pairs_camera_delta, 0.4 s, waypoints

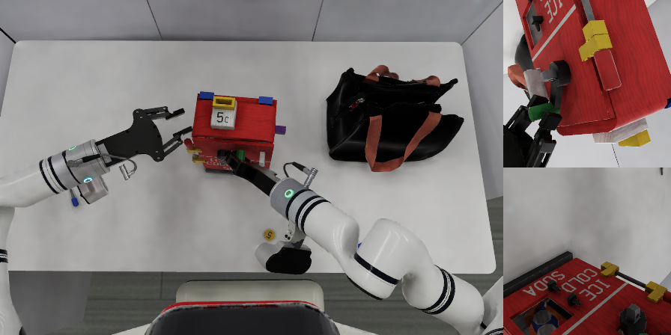R -23 -11 687, -54 -39 75, -72 -25 -64, 28. L -119 -74 615, 89 -41 19, -40 -91 -7, 26. Camera 866, 0 -25 -97

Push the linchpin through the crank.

R: position x=+4 y=+3 z=-7 rotation rx=+0.0 ry=+0.2 rz=-0.1 grip=+1 | L: position x=-9 y=+6 z=+6 rotation rx=+0.4 ry=-3.1 rz=+1.7 grip=+1
